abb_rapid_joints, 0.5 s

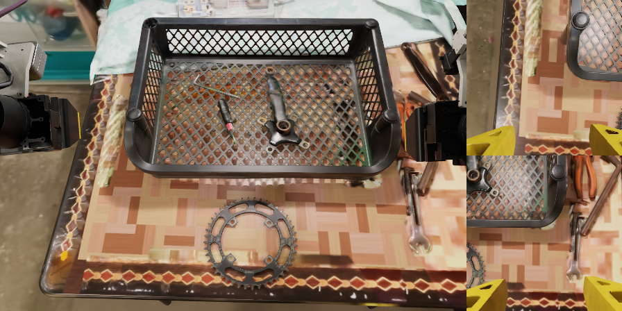R joints -3 68 86 -79 -2 -4, 250 -235 293, 47 2 -88, 4 -100 0, 48. L joints 12 73 87 -78 6 6, 268 271 284, 45 -1 -89, 8 -100 5, 46. Camera -1 -2 705, 48 5 -88, 2 -100 -4
T_ROB_R: MoveAbsJ [-2.6,68.3,85.7,-79.3,-2.4,-4.2], vmax, fine, tool0;
T_ROB_R: g_MoveTo 48.1;
T_ROB_L: MoveAbsJ [12.2,73.1,87.3,-78.1,5.9,5.7], vmax, fine, tool0;
T_ROB_L: g_MoveTo 45.8;

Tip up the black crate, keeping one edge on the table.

T_ROB_R: MoveAbsJ [25.6,57.3,70.7,-69.6,13.9,19.6], vmax, fine, tool0;
T_ROB_R: g_MoveTo 47.7;
T_ROB_L: MoveAbsJ [8.9,64.2,71.1,-62.7,9.8,-14.6], vmax, fine, tool0;
T_ROB_L: g_MoveTo 45.1;
